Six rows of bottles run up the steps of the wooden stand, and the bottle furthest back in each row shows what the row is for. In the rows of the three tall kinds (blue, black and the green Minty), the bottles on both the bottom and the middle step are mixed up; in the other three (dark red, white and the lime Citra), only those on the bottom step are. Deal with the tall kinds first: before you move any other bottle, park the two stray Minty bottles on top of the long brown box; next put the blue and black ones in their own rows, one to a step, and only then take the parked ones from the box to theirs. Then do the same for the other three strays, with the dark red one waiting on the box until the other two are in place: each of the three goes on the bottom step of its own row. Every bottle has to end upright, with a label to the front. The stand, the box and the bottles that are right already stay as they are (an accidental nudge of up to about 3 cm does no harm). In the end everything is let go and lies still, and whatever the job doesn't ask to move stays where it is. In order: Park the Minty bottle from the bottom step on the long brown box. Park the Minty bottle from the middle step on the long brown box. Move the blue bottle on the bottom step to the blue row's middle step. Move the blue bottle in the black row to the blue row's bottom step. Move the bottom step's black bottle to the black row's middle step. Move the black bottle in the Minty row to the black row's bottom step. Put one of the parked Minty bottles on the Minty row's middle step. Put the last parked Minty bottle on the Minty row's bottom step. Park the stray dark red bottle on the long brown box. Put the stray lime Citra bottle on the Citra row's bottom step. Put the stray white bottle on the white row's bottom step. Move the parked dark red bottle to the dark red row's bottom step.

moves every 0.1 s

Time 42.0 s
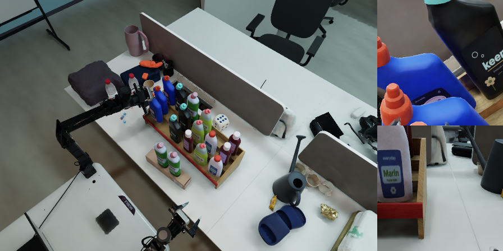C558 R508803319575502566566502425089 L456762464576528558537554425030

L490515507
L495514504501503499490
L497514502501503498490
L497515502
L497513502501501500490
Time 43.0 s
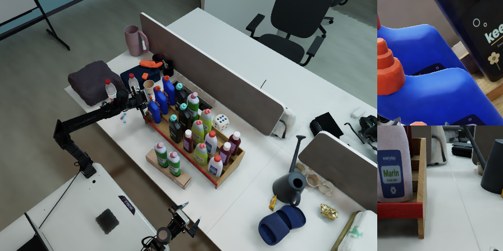C558 R508803319575502566566502425089 L452771467577527558537555425030

L501510499
L500507500499501500528
L500506500499500501528
L500507500499500501523
L498523499495500505505
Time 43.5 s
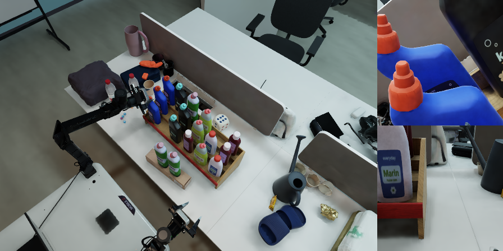C558 R508803319575502566566502425089 L453765467579518559540557429057

L498530498493500507500
L498531498493500508500
L499526499494500506500
L499518500496500504500
L499509500498500502500
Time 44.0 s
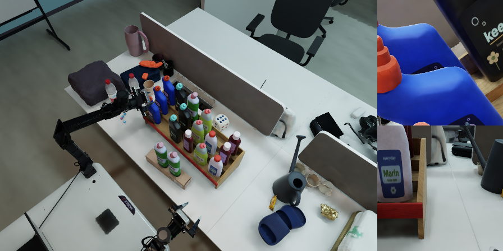C558 R508803319575502566566502425089 L452772467578525558537555426057

L500503500
L500502500
hold
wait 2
L491496492
L482491485
